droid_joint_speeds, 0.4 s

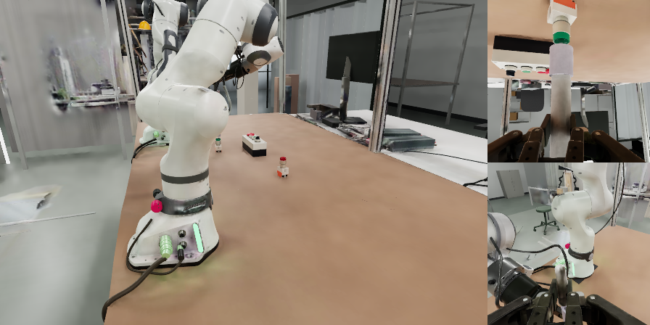R joints 31 37 35 -81 50 118 -101, 227 219 345, -66 62 -43, 68 73 0, 15. L joints -19 9 -75 -153 70 90 21, 225 231 186, 91 27 -30, -28 96 0, 27. Camera -50 -1213 454, 26 91 -33, 96 -28 -1

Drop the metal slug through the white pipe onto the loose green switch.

[0.01, 0.01, 0.00, 0.01, 0.00, 0.01, 0.00, 1.00, -0.01, 0.02, 0.00, 0.00, 0.00, -0.01, 0.00, 0.99]
